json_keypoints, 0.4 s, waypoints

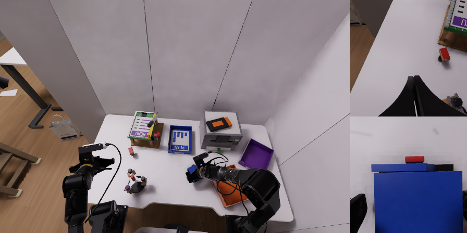R 248 -102 26, 30 17 -94, 49 -87 0, 99. L 180 361 281, 67 22 -71, 31 -95 -1, 0. Camera -99 12 972, 62 4 -79, 8 -100 2
{"right": {"points": [212.1, -122.4, 139.0, 219.1, -50.0, 26.5, 277.2, -153.7, 26.3]}, "left": {"points": [100.3, 334.2, 366.4, 183.2, 351.3, 280.8, 177.1, 370.4, 281.0]}}

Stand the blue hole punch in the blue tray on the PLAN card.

{"right": {"points": [214.8, -123.6, 136.4, 222.4, -51.0, 23.9, 279.2, -156.1, 23.4]}, "left": {"points": [100.2, 333.9, 366.2, 183.2, 351.2, 280.7, 177.1, 370.2, 281.0]}}
